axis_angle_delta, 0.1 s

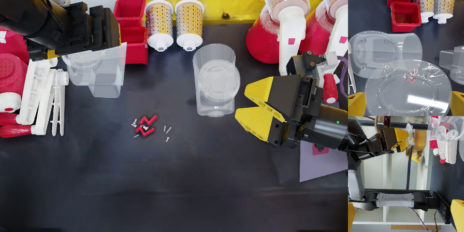R 204 -101 229, 30 95 -1, 8 -3 -100, 92. L 312 147 217, 28 -28 -92, 1 -96 29, 76. Camera -14 4 726, 37 0 -93, 1 -100 0

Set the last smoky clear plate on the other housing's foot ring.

right position: 0.0 0.0 0.2; rotation: 0.10 -0.98 -0.16 0.5; gripper: 9.3
left position: -0.7 1.7 -1.6; rotation: 0.96 0.23 -0.18 11.4; gripper: 5.8
